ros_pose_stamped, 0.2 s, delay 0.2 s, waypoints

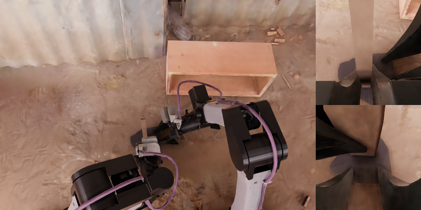R 286 -1 20, -21 94 -28, 98 22 0, 40. L 269 37 38, 98 14 -11, 14 -99 2, 13. Camera -1 6 864, 43 -1 -90, 0 -100 1
right_pose: {position: {x: 0.2857, y: -0.0007, z: 0.0197}, orientation: {x: -0.503, y: -0.624, z: -0.374, w: 0.468}}
right_gripper: {position: 0.0396}
left_pose: {position: {x: 0.2694, y: 0.0372, z: 0.0383}, orientation: {x: -0.743, y: -0.060, z: -0.665, w: 0.041}}
left_gripper: {position: 0.0127}

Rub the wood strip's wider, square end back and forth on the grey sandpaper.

right_pose: {position: {x: 0.2812, y: -0.0142, z: -0.0066}, orientation: {x: -0.536, y: -0.635, z: -0.338, w: 0.443}}
right_gripper: {position: 0.0387}
left_pose: {position: {x: 0.2374, y: 0.0309, z: 0.0329}, orientation: {x: -0.752, y: -0.044, z: -0.657, w: 0.027}}
left_gripper: {position: 0.0000}
